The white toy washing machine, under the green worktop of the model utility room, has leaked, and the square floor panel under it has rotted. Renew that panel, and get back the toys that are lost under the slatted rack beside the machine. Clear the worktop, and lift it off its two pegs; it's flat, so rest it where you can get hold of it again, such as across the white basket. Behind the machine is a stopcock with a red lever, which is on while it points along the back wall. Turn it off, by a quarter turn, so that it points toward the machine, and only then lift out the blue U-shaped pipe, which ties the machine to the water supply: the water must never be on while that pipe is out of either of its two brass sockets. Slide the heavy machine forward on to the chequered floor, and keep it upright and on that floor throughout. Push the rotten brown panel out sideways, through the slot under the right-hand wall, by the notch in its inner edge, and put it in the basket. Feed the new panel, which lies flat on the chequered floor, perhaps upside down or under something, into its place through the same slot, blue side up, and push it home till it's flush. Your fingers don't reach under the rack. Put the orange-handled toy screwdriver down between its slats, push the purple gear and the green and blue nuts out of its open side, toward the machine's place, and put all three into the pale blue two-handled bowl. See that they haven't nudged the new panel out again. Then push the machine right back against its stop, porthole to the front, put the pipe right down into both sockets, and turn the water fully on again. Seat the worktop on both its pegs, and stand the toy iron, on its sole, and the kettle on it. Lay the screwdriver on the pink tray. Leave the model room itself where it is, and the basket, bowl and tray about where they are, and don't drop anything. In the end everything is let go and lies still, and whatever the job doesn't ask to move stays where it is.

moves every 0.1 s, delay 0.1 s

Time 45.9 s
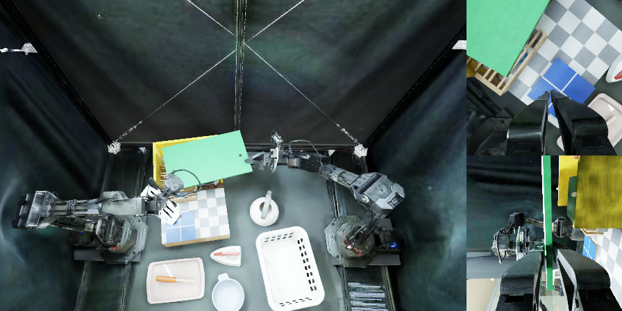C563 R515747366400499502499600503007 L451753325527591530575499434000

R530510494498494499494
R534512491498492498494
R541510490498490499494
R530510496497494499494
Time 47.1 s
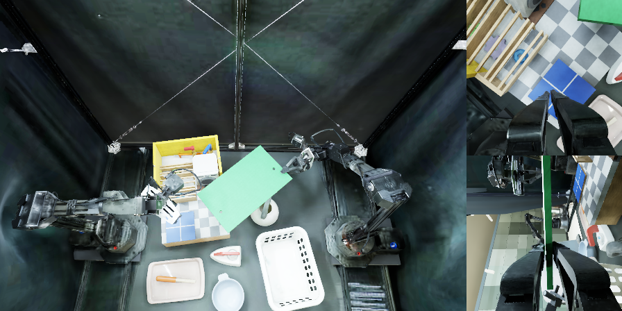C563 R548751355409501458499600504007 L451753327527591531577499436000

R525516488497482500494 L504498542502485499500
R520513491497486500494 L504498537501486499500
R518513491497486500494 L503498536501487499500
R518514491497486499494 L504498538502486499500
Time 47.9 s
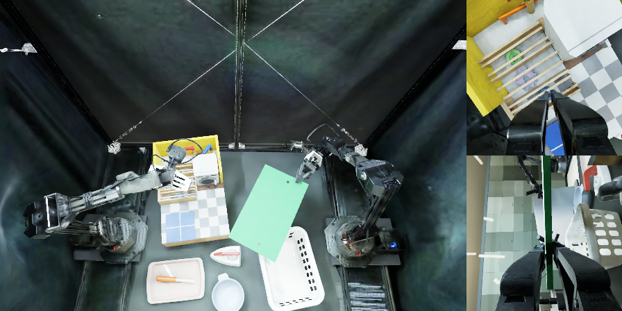C563 R562757347432502426499600503007 L454753353515590541594501465000

R508514488496485500494 L503497537502486498500
R508515487497484500494 L503497539502485498500
R507513488497486500494 L503498536502486498500
R506514487496485499494 L502500537501486498500
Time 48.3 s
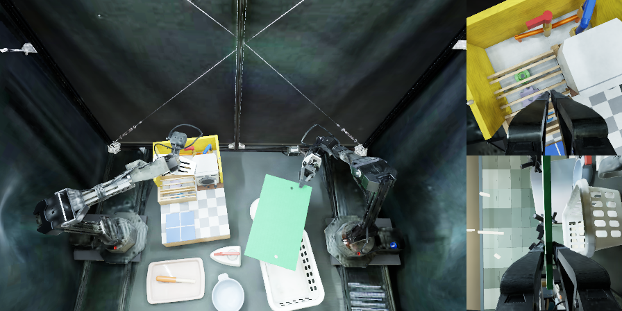C563 R566760343447502415499600504007 L455753366508589544598500482000

R505514487496484499494 L502504538499485499500
R504514488496486499494 L500505535499486499500
R504515486497484500494 L498510531497488499500
R505517484497481500494 L497515527495489499500
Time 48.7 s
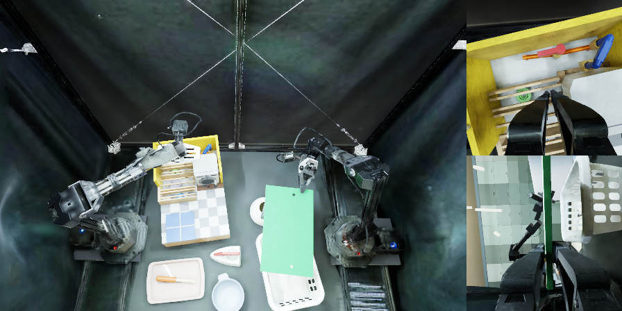C563 R568763339463503407499600503007 L456755379501590544600500498000

R506521481496478499494 L498511518497492499500
R506523481496478499494 L499504508499495498500
R504531486496484499494 L501497501
R503537491496491499494 L501495499
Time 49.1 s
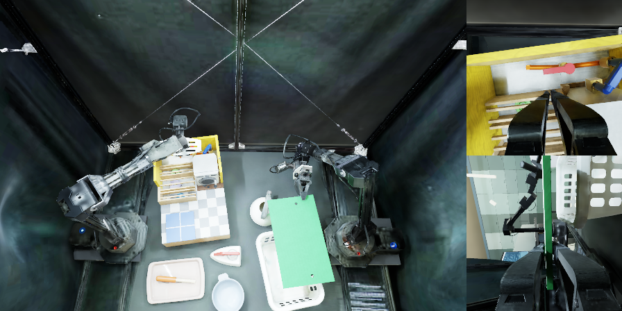C563 R570769333487503401498600503007 L454760384497591541600501506000

R502535496497496499494 L501495499
R501529497497499499494 L501495499
R500518497497499499494 L500496500
R500511496497500499494 L500495500
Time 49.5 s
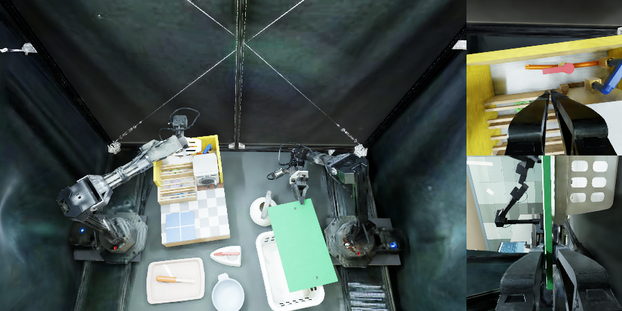C563 R570779332492502400498600503007 L455760384497591540600500506000

R500506496497500499494 L500496500
R500505497497500499494 L500497500
R500505497497500499494 L500497500
R500505497497500499494
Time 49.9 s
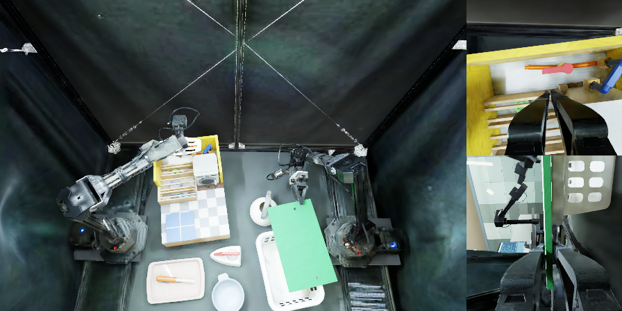C563 R570780332492502400498600502007 L455759384498591541600499507000

R500503497
R500502497
R501501497499500500530
R501500497498500500530
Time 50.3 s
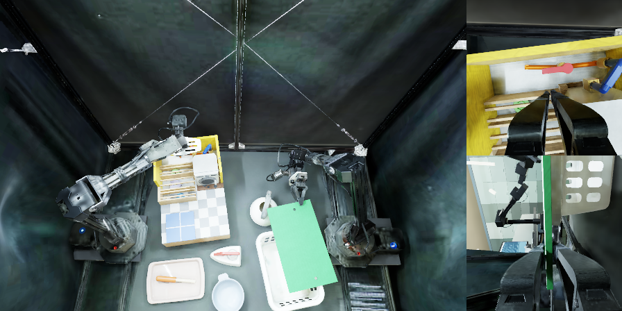C563 R570781332493501400499600501010 L455759384498591541600499507000

R501500499499500500523
R501500499499500500505
hold
hold
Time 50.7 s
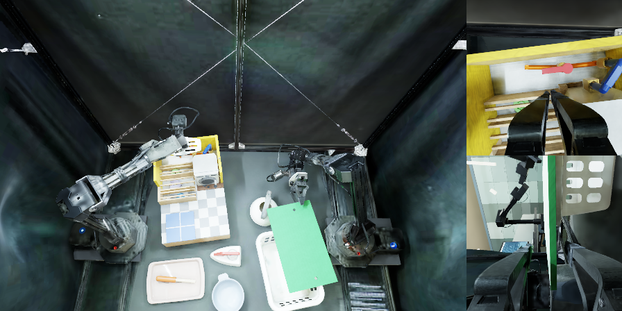C563 R570781332492500400498600500036 L455759384498591541600499507000

hold
R501500514
R502499527
R502492531504504499500
R502486529507507499500
R502484524507508499500
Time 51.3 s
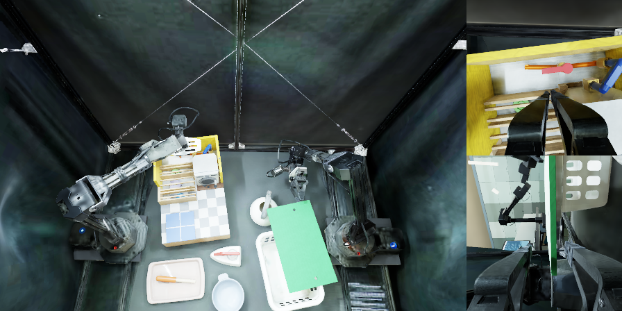C563 R571780338491499400499600500036 L455759384498591541600499507000

R501483519507507500500
R500483513507506500500
R499484510508506500500
R499485509508506500500
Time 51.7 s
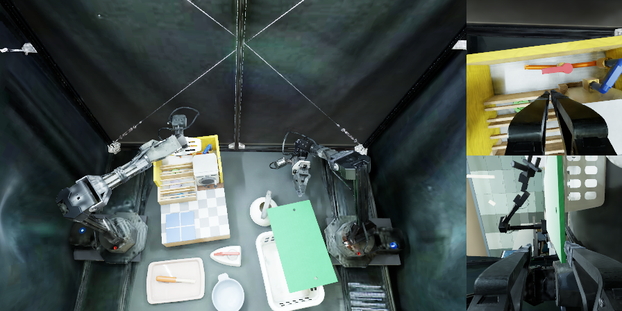C563 R571776343484504401501600504036 L455759384498591541600499507000

R499487508507506500500
R500487507506505500500
R500488506506505500500
R500488506506505500500
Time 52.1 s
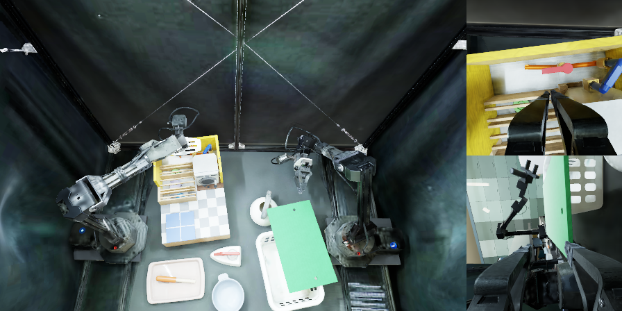C563 R571773344480509402501600508036 L455759384498591541600499507000

R500490505505504500500
R501493504503503500500
R500494503
R500495503502502500500
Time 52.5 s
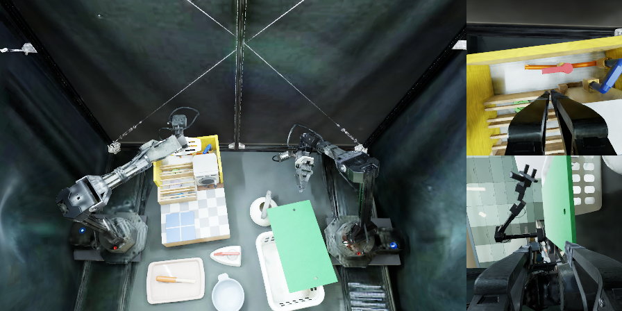C563 R571771345477512403501599511036 L455759384498591541600499507000

R500495502
R501495502
R501497502
R500498501
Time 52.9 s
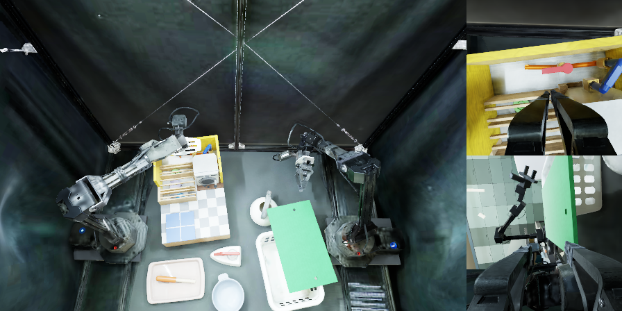C563 R571770345476512404502599512036 L455759384498591541600499507000

hold
hold
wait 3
L499508505498500500500
L499514511496501500500
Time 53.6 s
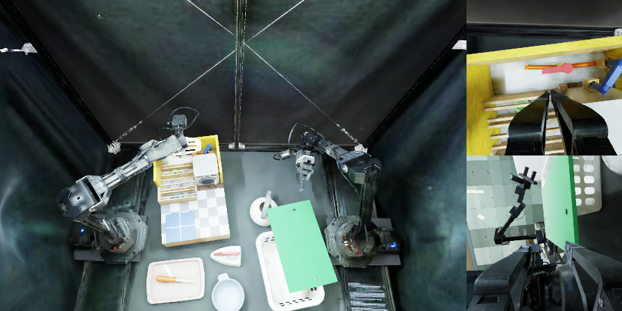C563 R571770346476513404502599513036 L455759384498591541600499507000

L497516519496501501500
L496513524496500500500
L498512521497500500500
L498513518
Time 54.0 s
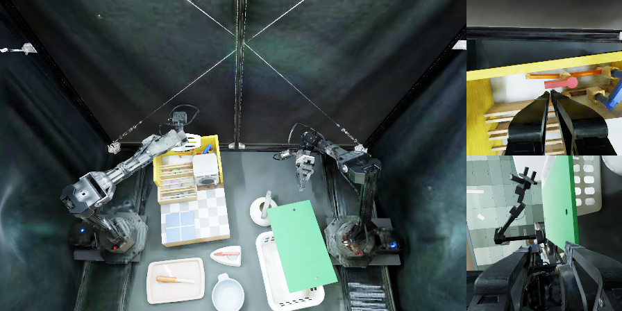C563 R571770346475513404502599513036 L454763390498593537600499506000

L501516511498500500500
L502517507498500500500
L502513504
L500509502
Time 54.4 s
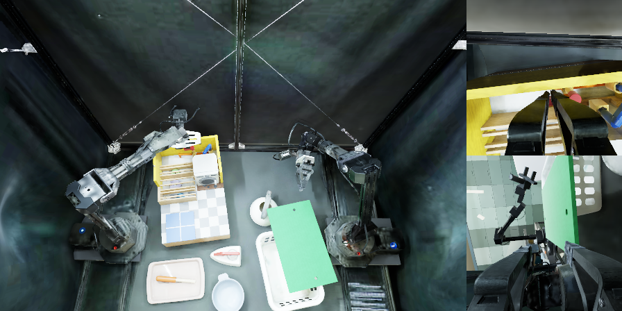C563 R571770346475513404502599513036 L453766394499593536600499507000

L500507500
L499507500
L499507500
L499506500
L500505493495500500500
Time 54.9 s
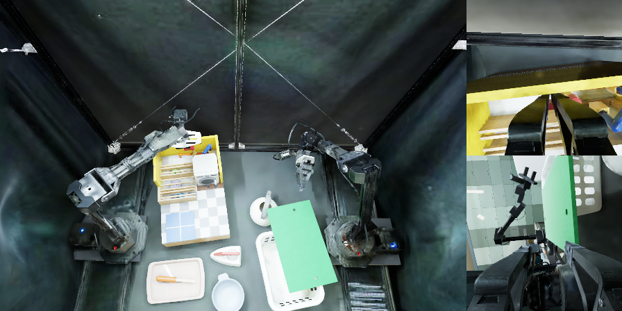C563 R571770346475513404502599513036 L454767394499593536600499507000

L499504487492499500500
L501503483489498500500
L504501483488497499500
L508500484488497499500
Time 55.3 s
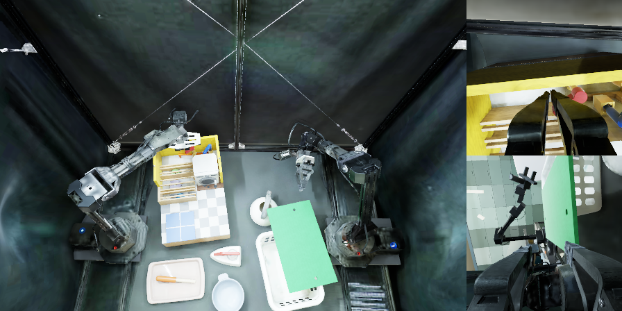C563 R571770346475513404502599513036 L453769391498596527600500509000

L510498485488497498500
L513498488488497498500
L515497490488498498500
L516498492488498498500
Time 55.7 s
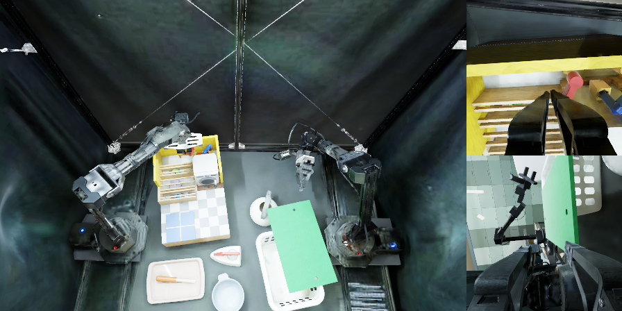C563 R571770346475513404502599513036 L455769386498599512599500513000

L517497494489497498500
L512497497493498498500
L508497499497499498500
L508497499
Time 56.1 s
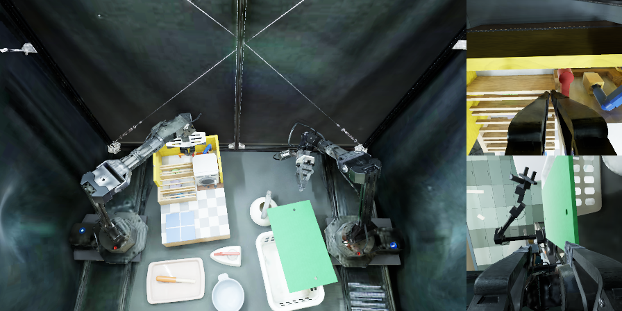C563 R571770346475513404502599513036 L458769384498600500599502515000

L508497499
L503488501
L497478503
L501470502503505498514
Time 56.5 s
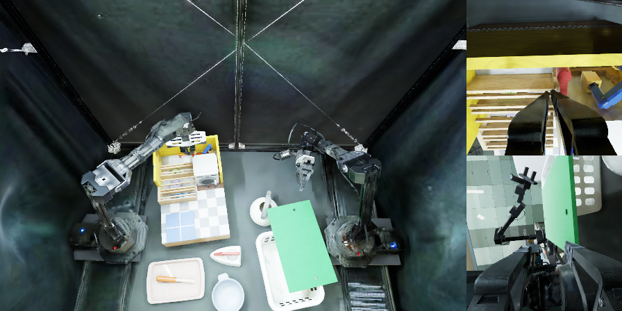C563 R571770346475513404502599513036 L459767384499600500599501515000

L504465501505510498507
L509471500507514498505
L513480498509517498500
L515487497510518497506
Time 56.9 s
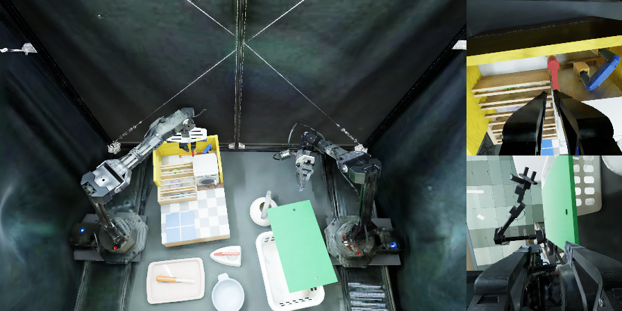C563 R571770346475513404502599513036 L461760385501600503600499502006

L516488497510518497506
L513491497509518498508
L512494496509519498505
L511494496509517498507
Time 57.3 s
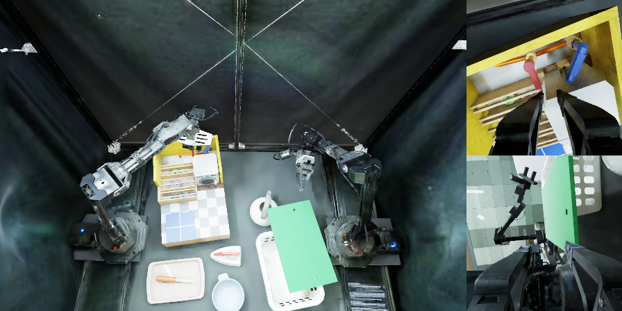C563 R571770346475513404502599513036 L467759384506599513598497479015

L510494496508514498505
L508493497507512499500
L503495497504508499500
L503494498504507499505
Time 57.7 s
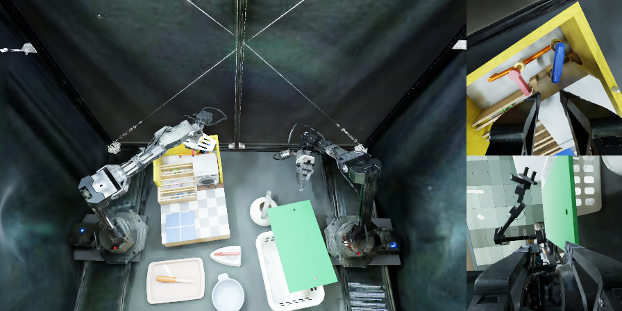C563 R571770346475513404502599513036 L471758383510598519593498463021

L503494498504508499505
L505494497505510499500
L505494497505509499500
L502494497504505499500
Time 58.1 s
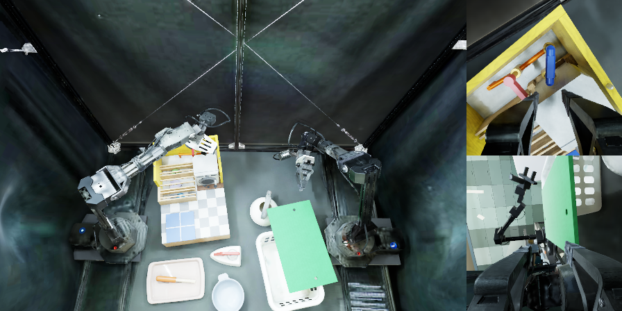C563 R571770346475513404502599513036 L473758383513597522589499454025

L499495498502502499500
L498494499
L497495498
L497495498
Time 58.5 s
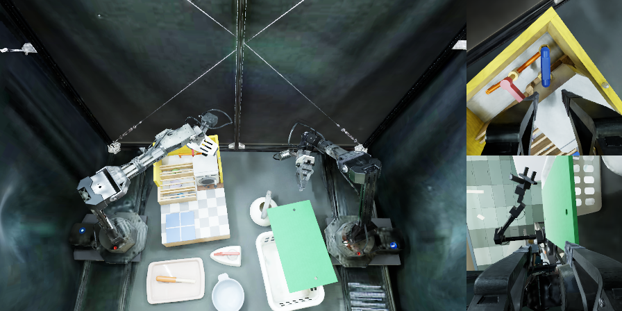C563 R571770346475513404502599513036 L474758383514596523587499451025

L497494499
L497495500
L498498499
hold
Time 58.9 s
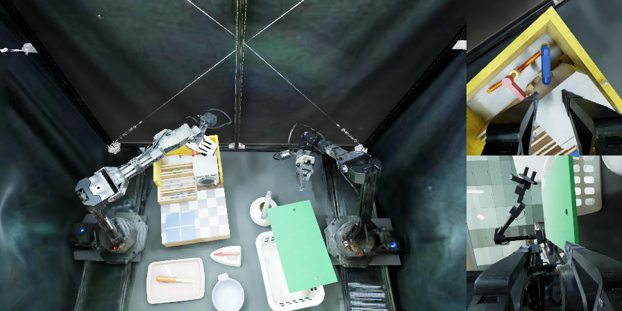C563 R571770346475513404502599513036 L474757383515596524587499451025

hold
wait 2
L504503508
L507508516
L509514520
